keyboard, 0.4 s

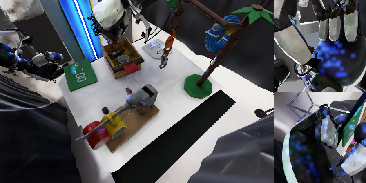R -308 389 386, 97 -9 24, -8 -99 -7, 27, tips 14 98 77, 16 44 82, 15 73 13, 34 72 4, 50 73 -9. L -88 299 441, -33 69 65, -87 5 -49, 33, tips 35 -105 68, 35 -44 70, 19 -73 9, 32 -72 -5, 47 -70 -19. Camera 402, 2 85 52, 100 -2 0

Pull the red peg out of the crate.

R> d4 f7 i2 e3 l2 x3 L> x3
